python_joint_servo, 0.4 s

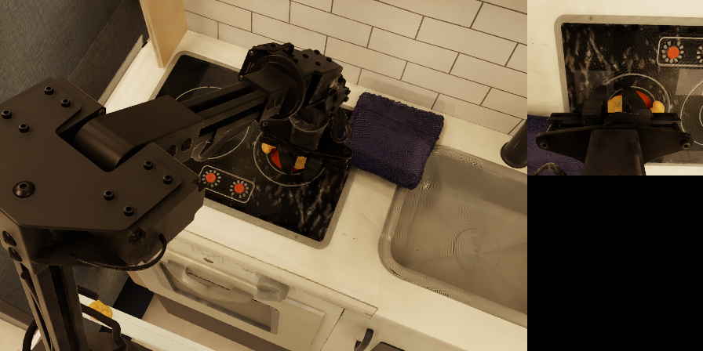R joints -14 16 19 1 55 -17, 299 -77 28, -3 0 -100, -4 100 1, 17. Camera 19 -153 565, 41 18 -89, 40 -92 0
arm.servo_j([-0.248, 0.280, 0.338, 0.022, 0.966, -0.299])
arm.gripper.move(0.017)

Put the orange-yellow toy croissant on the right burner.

arm.servo_j([-0.262, 0.286, 0.358, 0.020, 0.914, -0.314])
arm.gripper.move(0.000)
